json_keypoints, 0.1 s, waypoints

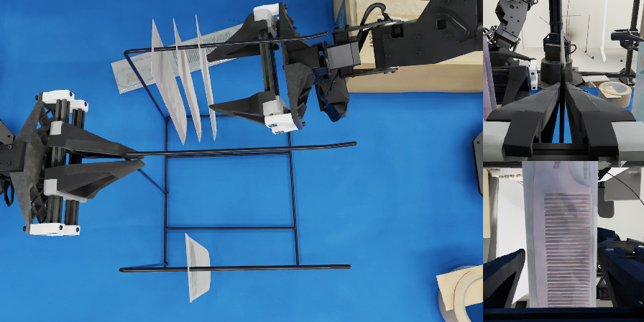R 71 37 194, -9 95 -31, -100 -10 0, 60. L -49 122 260, 4 -98 17, -100 -4 0, 2. Camera -150 5 680, 23 0 -97, 1 -100 0
{"right": {"points": [81.9, -77.0, 231.3, 110.8, 40.6, 194.4, 30.7, 32.6, 194.1]}, "left": {"points": [-53.2, 239.8, 239.6, -59.6, 121.3, 260.2, -38.0, 122.1, 260.3]}}

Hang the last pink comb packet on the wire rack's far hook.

{"right": {"points": [81.9, -75.9, 231.4, 114.1, 42.0, 194.2, 26.9, 33.1, 194.0]}, "left": {"points": [-53.4, 240.2, 241.0, -58.8, 121.6, 261.4, -38.9, 122.4, 261.5]}}
